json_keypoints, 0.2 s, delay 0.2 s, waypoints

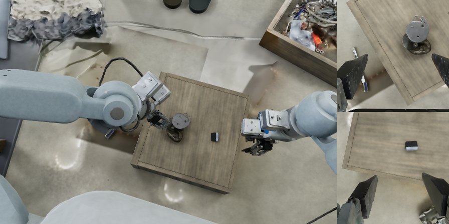R 355 -148 239, -9 33 -94, 97 26 0, 60. L 360 114 273, 30 -17 -94, -50 -87 0, 81. Camera 108 6 1182, 27 8 -96, 29 -96 0
{"right": {"points": [365.8, -188.0, 352.2, 316.2, -158.8, 239.6, 393.1, -138.1, 239.3]}, "left": {"points": [324.0, 134.5, 385.9, 334.7, 70.5, 273.1, 385.0, 158.0, 273.4]}}

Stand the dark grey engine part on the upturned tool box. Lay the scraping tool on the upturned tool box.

{"done": true}
